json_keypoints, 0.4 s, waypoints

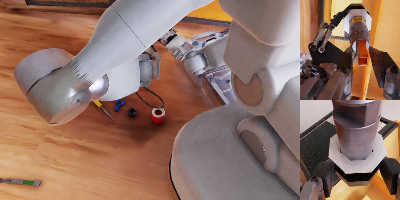R 540 110 322, 82 38 43, -10 -64 76, 52. L 427 143 335, 86 -51 -10, 15 5 99, 22. Camera -350 484 867, 60 -26 -75, -40 -92 0
{"right": {"points": [441.5, 63.8, 270.3, 543.3, 132.8, 294.3, 536.4, 86.4, 349.0]}, "left": {"points": [323.9, 204.1, 347.8, 429.7, 144.2, 356.2, 423.5, 142.1, 314.7]}}

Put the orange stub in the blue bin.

{"right": {"points": [441.4, 64.0, 270.3, 541.2, 119.7, 310.1, 538.2, 99.9, 333.4]}, "left": {"points": [302.8, 210.0, 351.6, 407.0, 149.7, 349.0, 404.0, 148.7, 329.3]}}
